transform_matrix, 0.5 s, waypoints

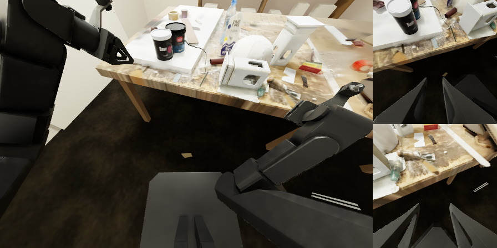R 422 -387 85, 54 -51 -67, -69 -73 0, 60. L 569 216 210, 53 -38 -76, -58 -81 0, 32. Base. Camera 216 26 392, 51 0 -86, -1 -100 0
right matrix: 0.487 -0.688 0.538 0.422 -0.463 -0.725 -0.509 -0.387 0.741 -0.001 -0.672 0.085; gripper: 0.060
left matrix: 0.616 -0.582 0.530 0.569 -0.438 -0.813 -0.384 0.216 0.655 0.004 -0.756 0.210; gripper: 0.032
base: 0.000 0.000 0.000

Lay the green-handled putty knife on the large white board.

right matrix: 0.489 -0.681 0.545 0.423 -0.467 -0.732 -0.496 -0.386 0.737 -0.012 -0.676 0.085; gripper: 0.061
left matrix: 0.610 -0.586 0.533 0.569 -0.436 -0.810 -0.391 0.215 0.661 0.006 -0.750 0.211
base: 0.025 -0.002 0.042
